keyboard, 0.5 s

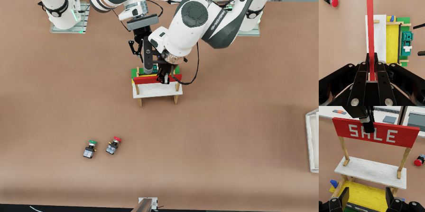R -44 808 508, 25 65 -72, -94 0 -33, 68. L -2 750 387, -24 97 -1, -5 0 100, 11. Camera 1033, 0 94 34, 100 0 0

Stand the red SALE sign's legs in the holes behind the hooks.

R> x1 L> f10 x11
